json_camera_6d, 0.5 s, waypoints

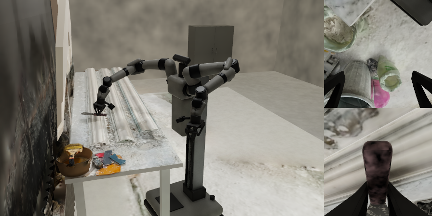R -470 42 2106, -24 89 40, -24 34 -91, 23. L 181 161 1565, 1 94 35, 47 -31 83, 89. Base. Camera 826, 0 -94 -34
{"right": {"position": [-0.470, 0.042, 2.106], "rotation": [0.939, 0.317, -0.133, -0.243, 0.340, -0.909], "gripper": 0.023}, "left": {"position": [0.181, 0.161, 1.565], "rotation": [-0.882, -0.159, 0.444, 0.471, -0.311, 0.825], "gripper": 0.089}, "base": [0.000, 0.000, 0.000]}

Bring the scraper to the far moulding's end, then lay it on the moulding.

{"right": {"position": [-0.509, 0.001, 2.212], "rotation": [0.906, 0.361, -0.220, -0.344, 0.327, -0.880], "gripper": 0.000}, "left": {"position": [0.181, 0.161, 1.565], "rotation": [-0.882, -0.159, 0.444, 0.471, -0.310, 0.826], "gripper": 0.089}, "base": [0.000, 0.000, 0.000]}
